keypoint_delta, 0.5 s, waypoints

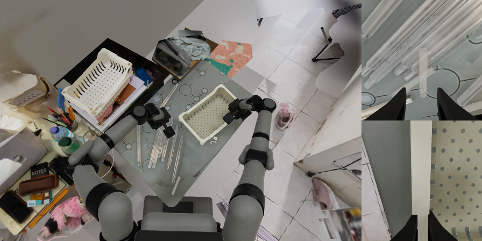R 285 1098 478, -17 98 -6, -65 -7 76, 9. L -89 1066 422, -2 100 0, -81 -2 -58, 31. Camera 1154, 1 92 39, 100 -2 0

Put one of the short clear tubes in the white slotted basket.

R500500500497499504503500497 L494503503500500498507499503
